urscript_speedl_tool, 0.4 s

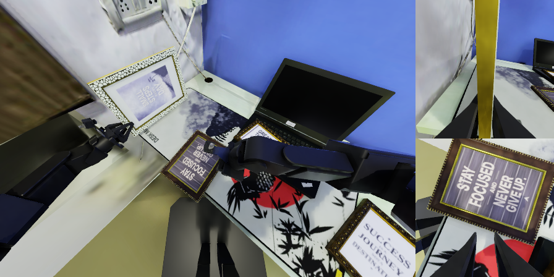R 39 419 134, -44 89 11, 27 1 96, 26. L -329 410 310, 61 -2 79, 78 -16 -60, 15. Base. Camera 494, -1 86 50, 100 1 0

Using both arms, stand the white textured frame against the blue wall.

speedl(in_tool([0.054, 0.078, -0.058, -0.30, -0.01, -0.65]), a=5) # right
rq_move(119) # right
speedl(in_tool([-0.008, 0.082, 0.074, -0.02, -0.02, 0.61]), a=5) # left
rq_move(255) # left
set_base([0.000, 0.000, 0.000])
